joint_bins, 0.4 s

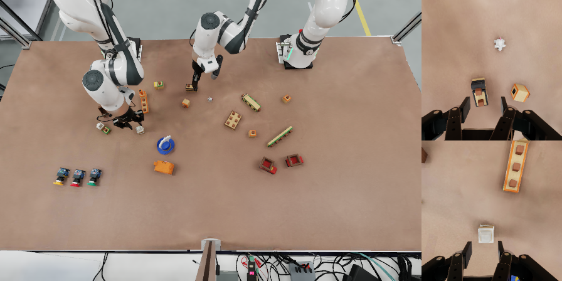R joints 67 13 -44 -143 21 153 162, 442 -364 74, 1 0 -100, -40 92 -1, 46. L joints -112 30 40 -120 -46 150 -115, 207 -70 99, 1 -24 -97, 98 -21 7, 53. Camera 826 28 928, -33 -2 -94, 0 100 -2

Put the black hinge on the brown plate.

128 128 128 128 128 128 128 131 130 135 127 137 122 118 112 153
